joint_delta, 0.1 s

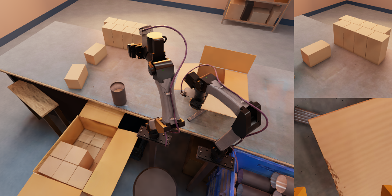R joints 52 84 80 -78 18 -27, 206 -8 190, 33 -9 -94, 92 -18 34, 50. L joints 40 58 112 -63 -1 0, 157 329 534, 73 66 -15, 67 -74 0, 92. Camera -488 50 975, 60 23 -77, 36 -93 0

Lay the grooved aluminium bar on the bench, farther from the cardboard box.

R579530512472533475499 L499493504528514498501
